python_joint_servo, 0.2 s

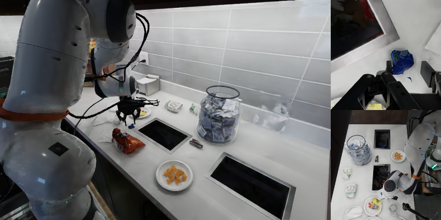R joints 18 28 23 -123 -20 148 -11, 418 375 29, -1 0 -100, -91 42 1, 48. Camera 16 -346 574, 60 62 -50, 72 -70 -1
arm.servo_j([0.310, 0.489, 0.401, -2.146, -0.344, 2.578, -0.184])
arm.gripper.move(0.048)

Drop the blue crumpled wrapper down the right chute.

arm.servo_j([0.319, 0.516, 0.383, -2.139, -0.382, 2.605, -0.194])
